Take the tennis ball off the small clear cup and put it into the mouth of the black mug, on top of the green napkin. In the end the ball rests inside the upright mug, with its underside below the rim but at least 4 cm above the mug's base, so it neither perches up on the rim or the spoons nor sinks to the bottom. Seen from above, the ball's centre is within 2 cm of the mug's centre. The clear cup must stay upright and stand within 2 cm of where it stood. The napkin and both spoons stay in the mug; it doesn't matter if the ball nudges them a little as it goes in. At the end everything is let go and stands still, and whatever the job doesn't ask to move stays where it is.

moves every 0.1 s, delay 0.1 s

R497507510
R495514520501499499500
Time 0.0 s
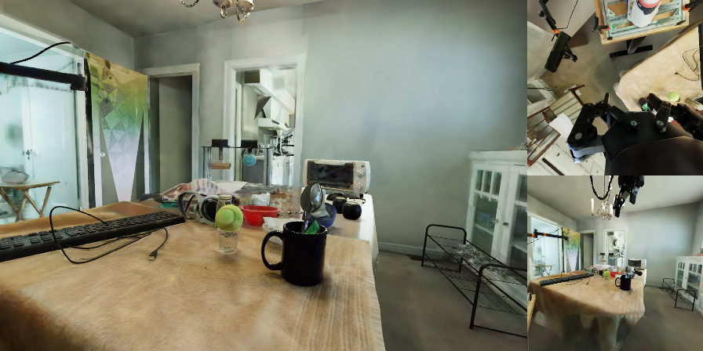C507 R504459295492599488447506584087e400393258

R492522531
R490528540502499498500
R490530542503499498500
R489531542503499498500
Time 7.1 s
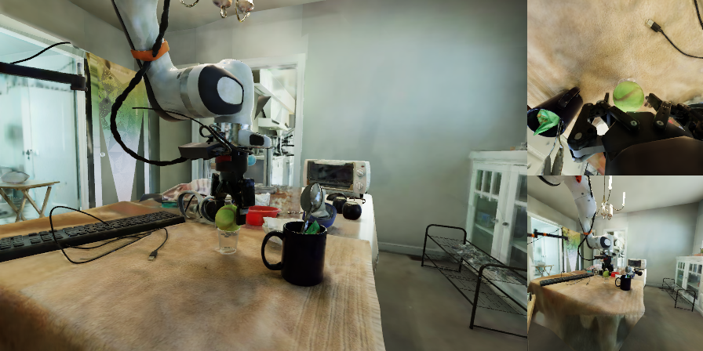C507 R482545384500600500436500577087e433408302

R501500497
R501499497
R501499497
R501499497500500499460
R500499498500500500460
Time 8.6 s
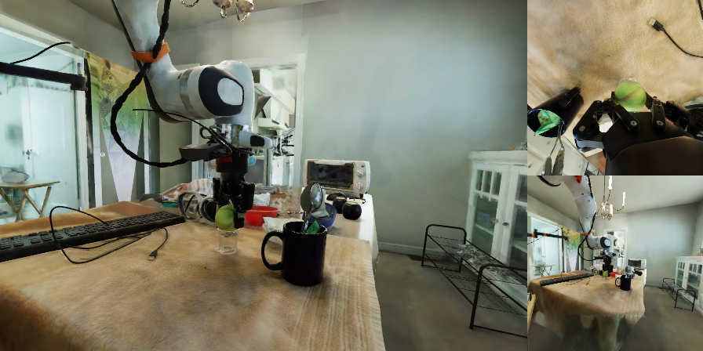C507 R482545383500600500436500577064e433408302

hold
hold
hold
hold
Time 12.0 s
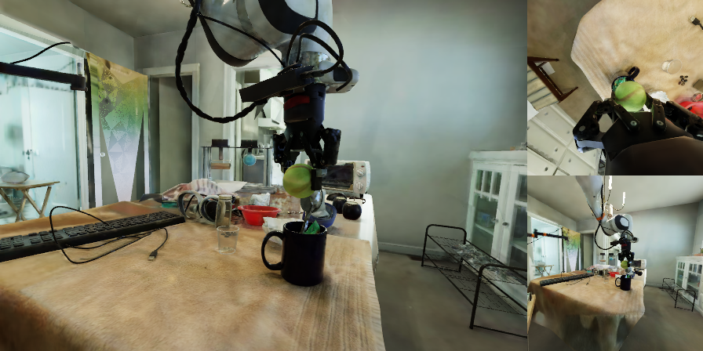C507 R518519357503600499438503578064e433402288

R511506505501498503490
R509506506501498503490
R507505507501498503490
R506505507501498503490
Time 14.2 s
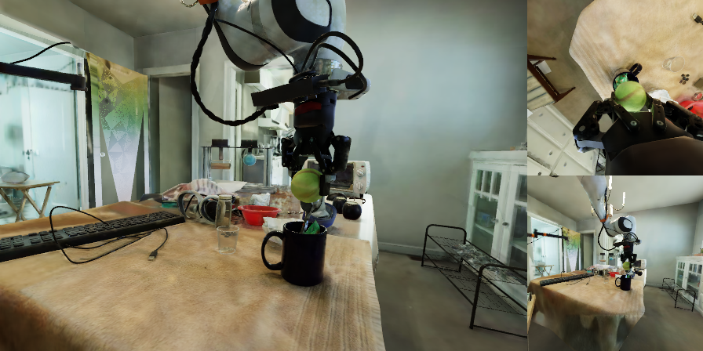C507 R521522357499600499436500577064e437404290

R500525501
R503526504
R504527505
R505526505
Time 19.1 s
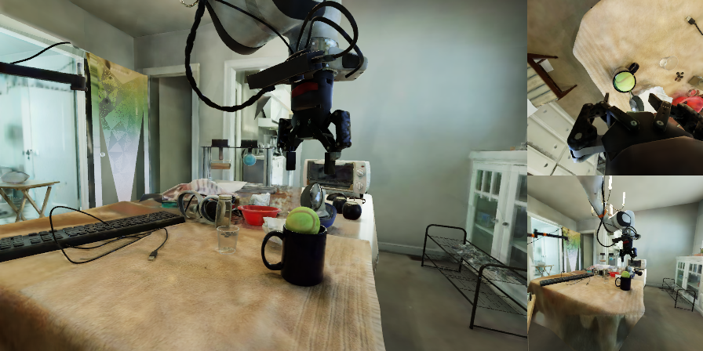C507 R521513357502600501437501577088e433402287

R502501503
R503501503
R503501503
R502502503
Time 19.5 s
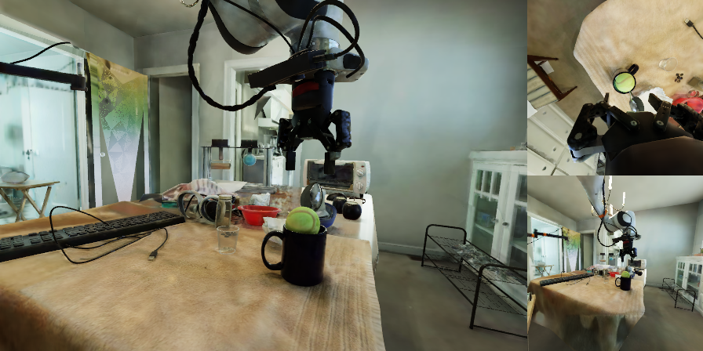C507 R521513358501600499437501577088e434402288

R501501502
hold
hold
R498499500
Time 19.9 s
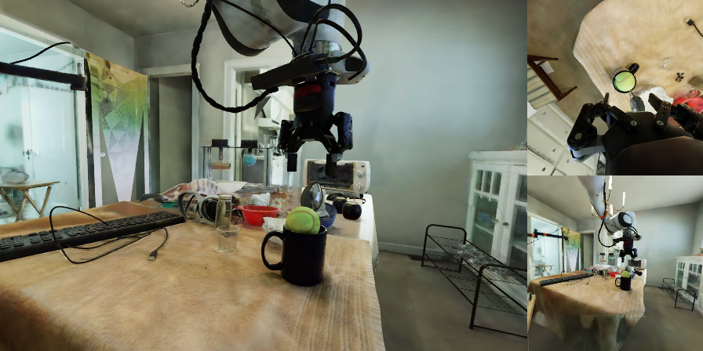C507 R522514358500600499437501577088e435403289

R498499500
hold
hold
hold
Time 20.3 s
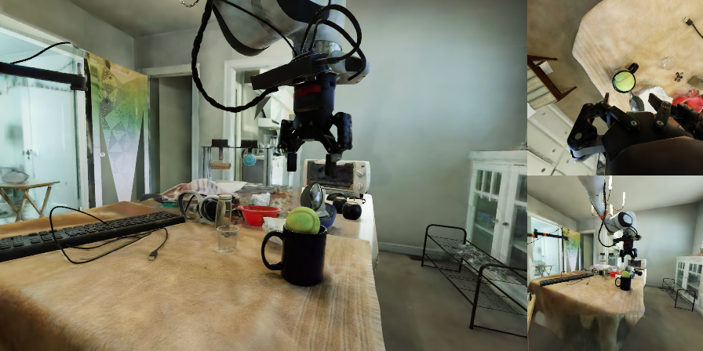C507 R521514358500600500437500577088e435403289

hold
hold
hold
hold
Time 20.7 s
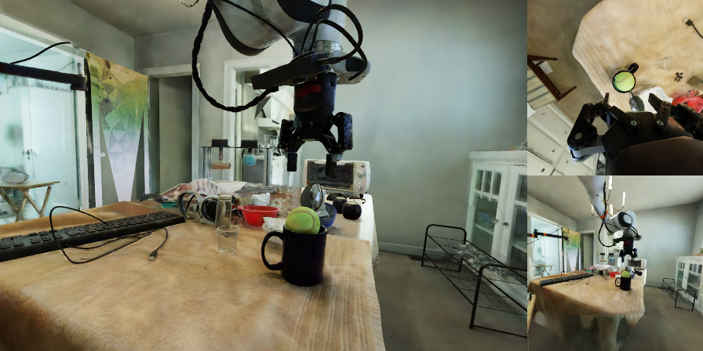C507 R521514358500600500437500577088e435403288

hold
hold
hold
hold
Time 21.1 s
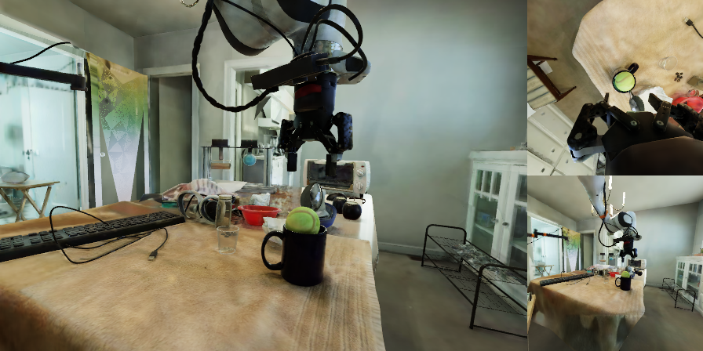C507 R521514358500600500437500577088e435403288

hold
hold
hold
R499501499
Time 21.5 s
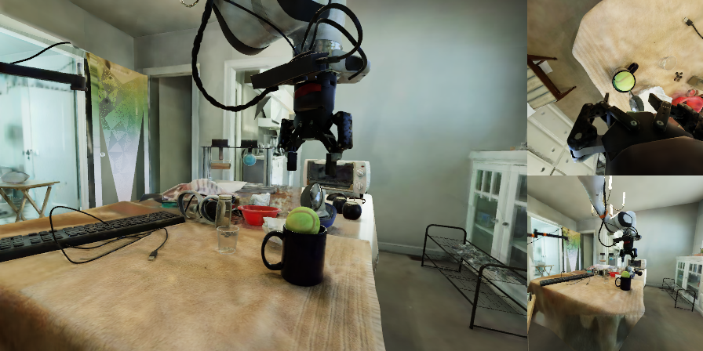C507 R521514358500600500436500577088e435402288

R499501499
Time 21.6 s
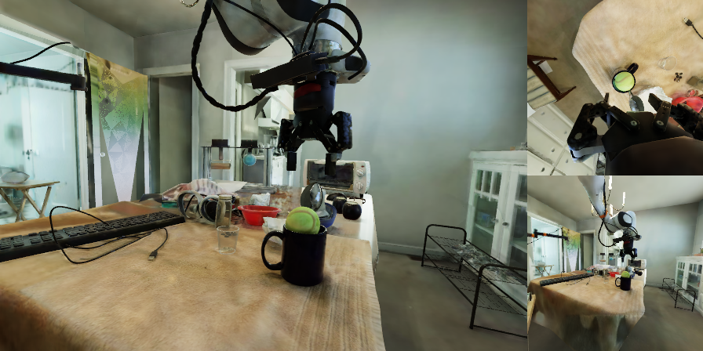C507 R521514358500600500436500577088e434402288

done
